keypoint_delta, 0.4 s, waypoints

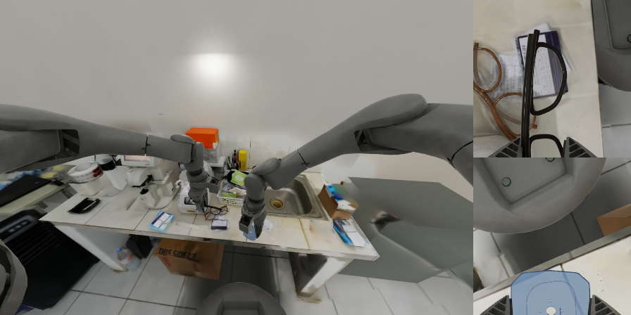R 69 636 335, 0 100 0, -87 0 49, 58. L -162 576 416, 0 100 0, -20 1 -98, 29. Base. Camera 712, 0 54 84, 100 0 0

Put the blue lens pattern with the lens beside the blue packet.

R500500500495500503505500497 L500500500501500504499500496 B507519513
